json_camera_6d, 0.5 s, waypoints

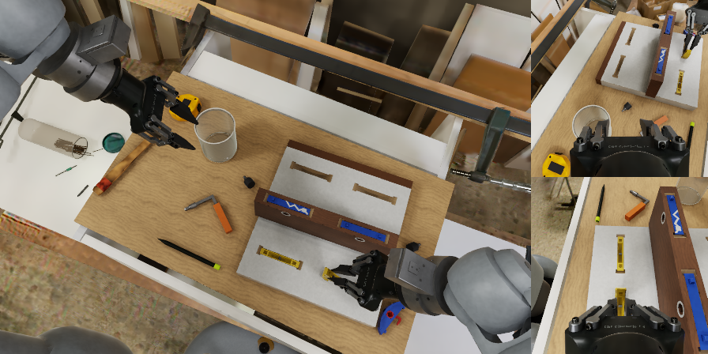R 121 178 708, -49 14 86, 35 -87 34, 12. L -124 -73 663, 53 34 78, -4 93 -37, 47. Camera 1161, 0 -37 -93
{"right": {"position": [0.121, 0.178, 0.708], "rotation": [-0.798, -0.468, -0.379, 0.348, -0.872, 0.344], "gripper": 0.012}, "left": {"position": [-0.124, -0.073, 0.663], "rotation": [0.849, -0.162, -0.503, -0.044, 0.927, -0.372], "gripper": 0.047}}

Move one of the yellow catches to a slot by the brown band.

{"right": {"position": [0.123, 0.174, 0.696], "rotation": [-0.552, -0.492, -0.673, 0.354, -0.869, 0.345], "gripper": 0.000}, "left": {"position": [-0.123, -0.073, 0.663], "rotation": [0.849, -0.162, -0.503, -0.044, 0.927, -0.373], "gripper": 0.048}}
